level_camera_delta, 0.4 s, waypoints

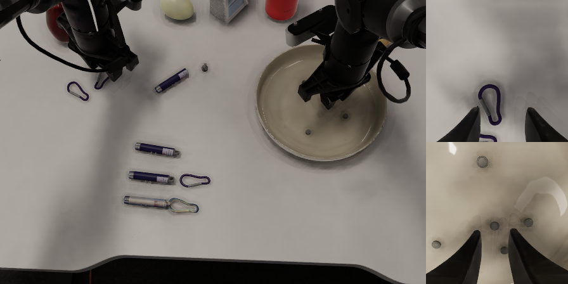R 174 676 383, 1 100 -2, 86 1 51, 21. L -192 677 442, -3 100 -3, 83 1 -56, 35. Camera 715, -2 91 41, 100 2 0

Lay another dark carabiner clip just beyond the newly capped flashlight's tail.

R500500500500500500501 L494502516500492498501
